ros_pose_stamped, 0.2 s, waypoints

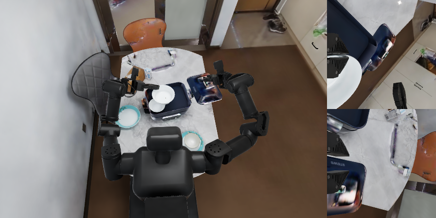R 629 -345 271, 65 29 -71, 42 -91 0, 27. L 566 15 260, 24 -83 -50, -72 -50 48, 6. Camera -187 13 1293, 49 -3 -87, -4 -100 1
right_pose: {position: {x: 0.6290, y: -0.3455, z: 0.2705}, orientation: {x: -0.902, y: -0.197, z: -0.375, w: 0.081}}
right_gripper: {position: 0.0267}
left_pose: {position: {x: 0.5664, y: 0.0146, z: 0.2605}, orientation: {x: 0.815, y: -0.296, z: 0.294, w: 0.402}}
left_gripper: {position: 0.0061}

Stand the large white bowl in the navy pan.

right_pose: {position: {x: 0.6291, y: -0.3456, z: 0.2710}, orientation: {x: -0.902, y: -0.197, z: -0.375, w: 0.081}}
right_gripper: {position: 0.0271}
left_pose: {position: {x: 0.5787, y: -0.0467, z: 0.2554}, orientation: {x: 0.812, y: -0.311, z: 0.286, w: 0.403}}
left_gripper: {position: 0.0000}
